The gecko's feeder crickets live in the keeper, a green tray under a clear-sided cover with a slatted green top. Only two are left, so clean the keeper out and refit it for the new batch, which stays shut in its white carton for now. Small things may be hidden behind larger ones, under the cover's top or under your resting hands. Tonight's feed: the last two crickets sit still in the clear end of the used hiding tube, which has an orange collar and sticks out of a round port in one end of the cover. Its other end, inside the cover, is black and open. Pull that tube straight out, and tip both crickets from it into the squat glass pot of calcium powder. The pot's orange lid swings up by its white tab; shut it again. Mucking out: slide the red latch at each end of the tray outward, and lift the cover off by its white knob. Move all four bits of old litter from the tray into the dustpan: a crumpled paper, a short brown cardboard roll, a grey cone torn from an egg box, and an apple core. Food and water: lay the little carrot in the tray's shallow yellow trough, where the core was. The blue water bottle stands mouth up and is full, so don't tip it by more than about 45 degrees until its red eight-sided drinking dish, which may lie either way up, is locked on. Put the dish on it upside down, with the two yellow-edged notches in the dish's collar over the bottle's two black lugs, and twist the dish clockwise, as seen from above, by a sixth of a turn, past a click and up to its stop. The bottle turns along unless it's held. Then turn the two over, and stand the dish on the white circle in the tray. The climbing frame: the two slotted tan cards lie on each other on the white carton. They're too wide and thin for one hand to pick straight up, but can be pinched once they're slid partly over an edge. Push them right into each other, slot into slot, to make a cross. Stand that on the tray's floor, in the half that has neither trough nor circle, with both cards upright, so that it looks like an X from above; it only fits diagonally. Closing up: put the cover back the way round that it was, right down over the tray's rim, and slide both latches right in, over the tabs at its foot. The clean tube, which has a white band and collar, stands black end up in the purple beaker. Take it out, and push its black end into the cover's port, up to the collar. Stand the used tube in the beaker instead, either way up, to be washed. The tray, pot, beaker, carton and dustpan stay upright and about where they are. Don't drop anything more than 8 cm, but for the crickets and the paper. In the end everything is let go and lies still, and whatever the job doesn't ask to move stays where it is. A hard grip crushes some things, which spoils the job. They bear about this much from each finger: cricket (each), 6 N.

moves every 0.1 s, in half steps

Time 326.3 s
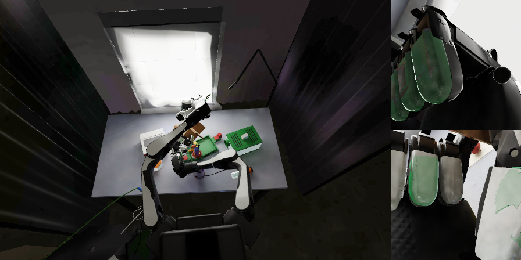C559 R490776403575540552565471429007 L496748417530595503450513586031

L523512492495488510500
L519512491495488510500
L515512491495488510500
L515512493495488508500
